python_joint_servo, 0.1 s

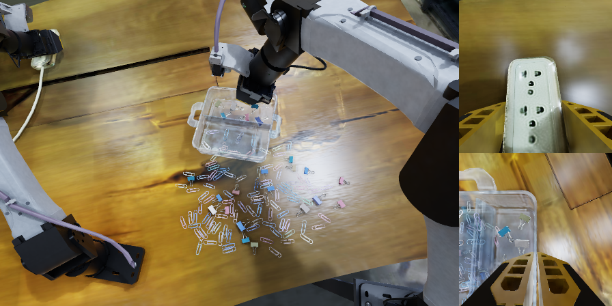R joints 38 130 115 -58 -20 -45, 369 50 98, 1 44 -90, 100 -7 -2, 2. L joints 37 149 123 -26 14 14, 533 663 17, 62 17 -77, 30 -95 3, 62. Camera 48 -1 563, 36 12 -92, 15 -99 -7
right.servo_j([0.660, 2.278, 2.013, -1.006, -0.345, -0.783])
right.gripper.move(0.002)
left.servo_j([0.648, 2.607, 2.146, -0.452, 0.248, 0.244])
left.gripper.move(0.062)

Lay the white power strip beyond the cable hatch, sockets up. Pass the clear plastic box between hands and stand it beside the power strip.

right.servo_j([0.670, 2.285, 2.061, -1.021, -0.397, -0.813])
right.gripper.move(0.000)
left.servo_j([0.655, 2.642, 2.204, -0.446, 0.210, 0.226])
left.gripper.move(0.021)
